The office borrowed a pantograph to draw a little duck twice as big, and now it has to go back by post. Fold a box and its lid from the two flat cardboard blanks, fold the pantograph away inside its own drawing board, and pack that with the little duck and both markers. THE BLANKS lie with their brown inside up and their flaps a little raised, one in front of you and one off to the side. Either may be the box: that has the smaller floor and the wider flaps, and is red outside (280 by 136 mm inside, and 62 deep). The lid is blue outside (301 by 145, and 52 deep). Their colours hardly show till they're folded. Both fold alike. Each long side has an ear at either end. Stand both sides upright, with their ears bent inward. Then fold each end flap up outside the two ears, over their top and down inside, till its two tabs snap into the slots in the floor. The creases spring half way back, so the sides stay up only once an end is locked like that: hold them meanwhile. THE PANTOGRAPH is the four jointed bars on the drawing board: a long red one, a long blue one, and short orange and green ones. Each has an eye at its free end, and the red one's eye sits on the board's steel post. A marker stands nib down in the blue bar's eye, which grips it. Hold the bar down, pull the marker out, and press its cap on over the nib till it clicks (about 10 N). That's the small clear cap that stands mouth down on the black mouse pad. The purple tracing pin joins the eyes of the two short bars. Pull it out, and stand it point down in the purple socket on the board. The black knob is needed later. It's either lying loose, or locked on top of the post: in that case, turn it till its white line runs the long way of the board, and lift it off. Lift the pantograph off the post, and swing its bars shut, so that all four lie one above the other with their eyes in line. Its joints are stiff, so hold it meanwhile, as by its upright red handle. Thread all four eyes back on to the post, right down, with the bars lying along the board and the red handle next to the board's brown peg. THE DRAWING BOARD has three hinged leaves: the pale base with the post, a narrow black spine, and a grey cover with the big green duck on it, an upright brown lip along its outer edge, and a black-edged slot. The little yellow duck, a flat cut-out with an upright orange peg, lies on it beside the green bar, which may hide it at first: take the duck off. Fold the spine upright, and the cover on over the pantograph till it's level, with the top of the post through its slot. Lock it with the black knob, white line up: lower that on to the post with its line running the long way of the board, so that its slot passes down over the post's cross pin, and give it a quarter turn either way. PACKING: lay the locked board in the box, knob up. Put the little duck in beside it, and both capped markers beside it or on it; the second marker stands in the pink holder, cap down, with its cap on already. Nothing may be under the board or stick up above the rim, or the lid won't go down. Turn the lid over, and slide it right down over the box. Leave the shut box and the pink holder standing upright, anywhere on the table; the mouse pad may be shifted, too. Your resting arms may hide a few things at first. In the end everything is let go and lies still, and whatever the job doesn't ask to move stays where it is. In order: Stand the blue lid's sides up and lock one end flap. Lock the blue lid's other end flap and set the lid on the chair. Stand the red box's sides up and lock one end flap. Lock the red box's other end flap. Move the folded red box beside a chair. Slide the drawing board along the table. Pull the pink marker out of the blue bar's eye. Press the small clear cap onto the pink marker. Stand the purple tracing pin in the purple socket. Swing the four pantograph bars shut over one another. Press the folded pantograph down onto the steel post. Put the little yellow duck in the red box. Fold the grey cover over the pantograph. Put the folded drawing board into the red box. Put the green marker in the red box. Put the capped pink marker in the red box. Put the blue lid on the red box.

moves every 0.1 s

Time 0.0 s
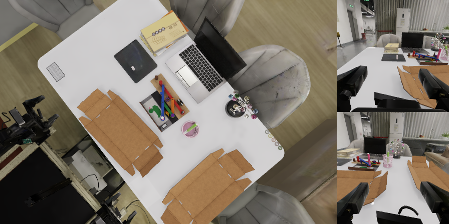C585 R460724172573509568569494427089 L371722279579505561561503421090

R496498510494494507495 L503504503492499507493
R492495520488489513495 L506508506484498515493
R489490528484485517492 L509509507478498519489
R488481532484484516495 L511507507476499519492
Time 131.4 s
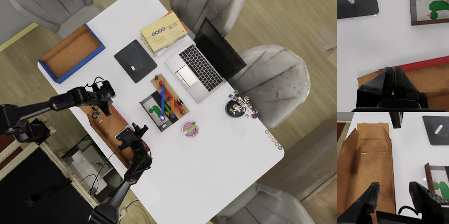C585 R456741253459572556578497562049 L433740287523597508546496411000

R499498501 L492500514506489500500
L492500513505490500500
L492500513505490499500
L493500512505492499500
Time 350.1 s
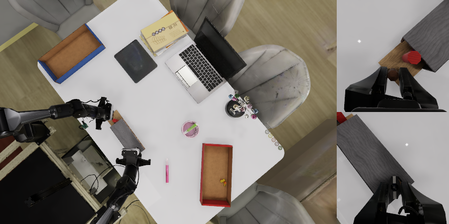C585 R464752224505586552600498492019 L430759270540591494484501401018

R511499507504531496490
R510498509505529497490
R507500507504528497490
R504502505502527498490
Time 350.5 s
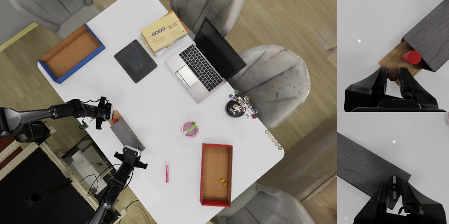C585 R464752225523585547591498460019 L430759270540591494485500401018

R505503503501528498490
R506504502500529498490
R508503501499529497490
R509503500498529496490
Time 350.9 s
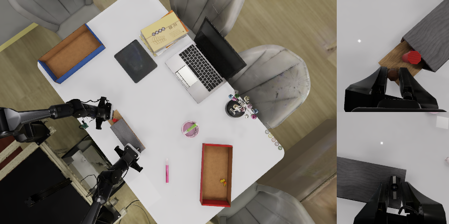C585 R464752225537585537572499431019 L430759270540591494485500401018

R509503500498519496490 L500500499500501500516
R508502500499509496490 L500500499500501500516
R508502501498501496490 L500500499500501500512
R508502501498498496490 L501499504
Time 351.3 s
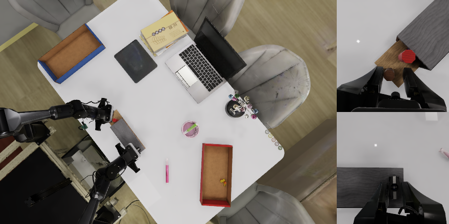C585 R464752225541585532562499422019 L429759268539592493482500402032

R508502501497498495490 L502499505
R507502501497498495490 L502499505
R507502501498498495490 L502499505
R508502501498497495490 L502499505
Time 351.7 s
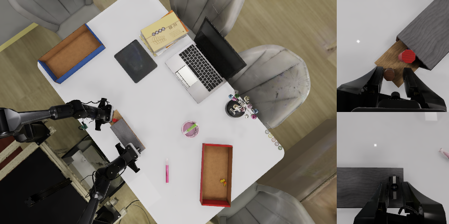C585 R464752225542585532562499422019 L429759268539592493482500402032

R508502501498497496490 L489486513500497499500
R507503501497497496490 L478473520500497500500
R506497500499499497490 L468462524
R504491499499500498490 L465459525
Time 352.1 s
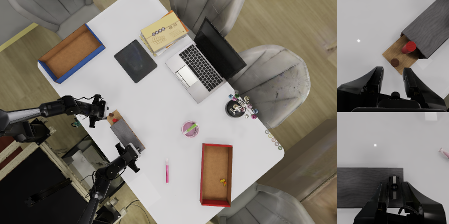C585 R464752225541586532562499421019 L423750273540592493484499401032

R503488497499500499490 L474473517
R502485496499500499490 L485488510
R503485497 L494499505
R505486499500499496490 L497502505
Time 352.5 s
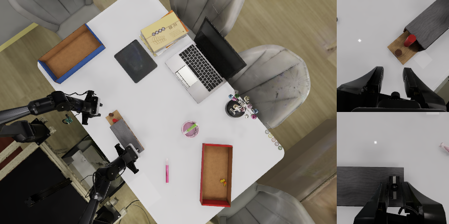C585 R463752223538588530560501420019 L419745275540592493483500401032

R507487501501499495490 L497502505
R509487501501499495490 L498502504
R509486501501499495490 L498501504
R508486501501499494490 L499501504
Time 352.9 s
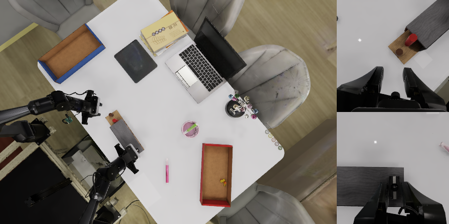C585 R463752223538588529560501420019 L419745276539592493484500401032

R508487502501499494490 L499501503
R508487502501499495490 L499501503
R509486501501499494490 L499501503
R509486501501499494490 L499501503
R509487501501499495490 L499501503
R509487501501499494490 L499501503
R509486502501499494490 L499501503
R508486502501499495490 L500501502
R509487501501498494490
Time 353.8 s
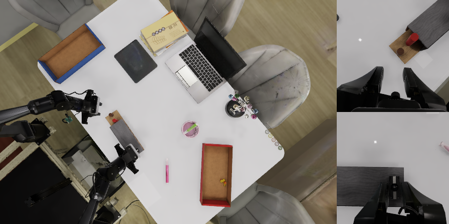C585 R463752223538588529560501420019 L418745276539592494484500401032

R509487502501499494490
R508486502501499494490
R509486501501499494490
R509487501501498494490
R509486502501498494490
R509487502501499494490
R509487502501499494490
R509486502501499494490
R509486502501499494490
R509487502501498494490
R509487502501498494490
R509486502501499494490
R509487502501499494490
R509486502501499494490
R509486502501499494490
R509487502501498494490
R509486502501498494490
R509486502501499494490
R509486502501499494490
R509486502502499494490
R509486502501499494490
R509487502501499494490
R509486502501498494490
R509486502501498494490
R509486502501498494490
R509486502502499494490
R509486502502499494490
R509486502501499495490
R509487501501499494490
R509486502501498494490
R509486502502499494490
R509487502501498494490
R509487502501499494490
R509486502501498494490
R509486502501499494490
R509486502501498494490
R509486502502499494490
R510486502502499494490
R509486502502499494490
R509487501501498494490
R509487501501498494490
R509487501501498494490
R512469498502499494490
R516452496504499493490
R518440496506498492490
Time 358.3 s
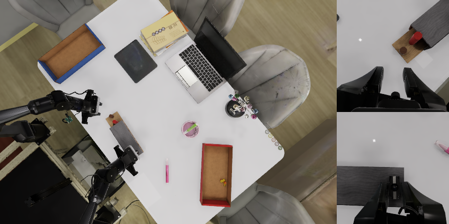C585 R463748220537589527559500419019 L418745276539592494484500401032

R520433498508498491490
R523435499509498491490
R525437498510498492490
R532446492509498492490
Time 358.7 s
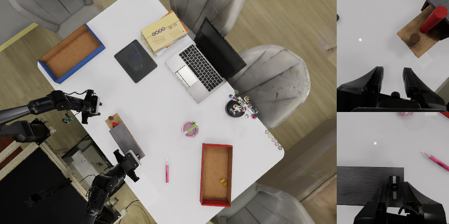C585 R466736217538587530560502420019 L418745276539592494484500401032

R537452486508498492490
R542461482507499491490
R545466481507499491490
R538470487507499490490
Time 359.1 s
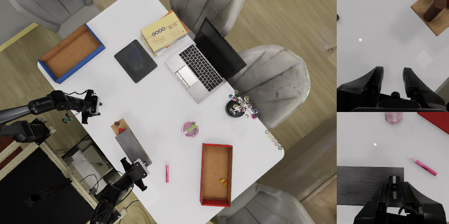C585 R476731209537587531559503419019 L418745276539592494484500401032

R538473486507498490490
R540474484507499490490
R538474485506499490490
R540473484506499490490
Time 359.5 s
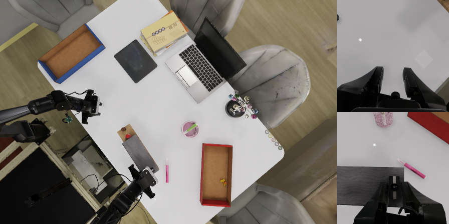C585 R484730202537587531559504419019 L418745276539592494484500401032

R543473482506499490490
R541473484506500489490
R541473483505500490490
R540473484504500490490
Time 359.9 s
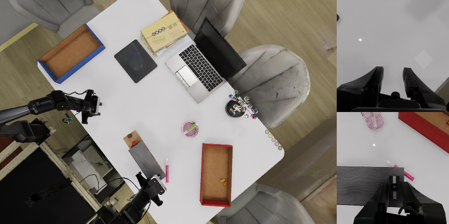C585 R492729195537587533559505420019 L418745276539592494484500401032

R539475484504500491490
R530478489503500492490
R526479491502501492490
R525479492502501492490
